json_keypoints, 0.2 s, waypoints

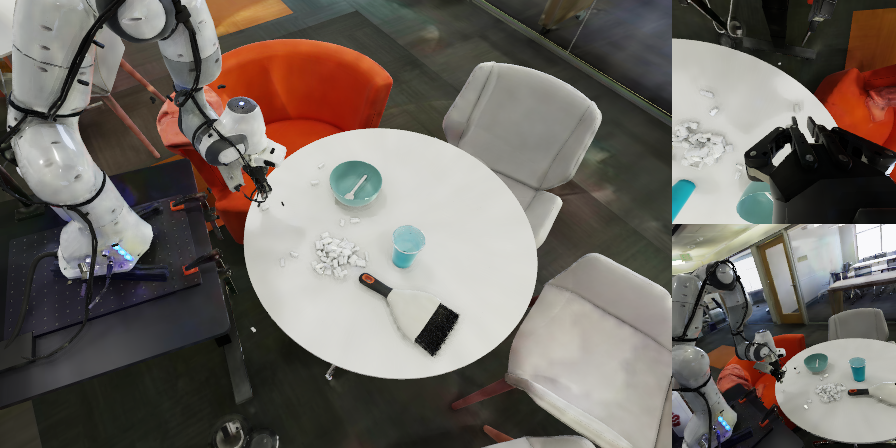R 382 100 83, 0 0 -100, -14 99 0, 23. Camera 296 -700 1062, 22 52 -83, 93 -36 2
{"arm": {"points": [381.6, 99.8, 202.6, 385.0, 78.7, 82.5, 378.9, 121.7, 82.6]}}

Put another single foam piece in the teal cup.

{"arm": {"points": [382.1, 100.5, 197.2, 386.1, 72.9, 77.3, 378.0, 127.4, 77.1]}}
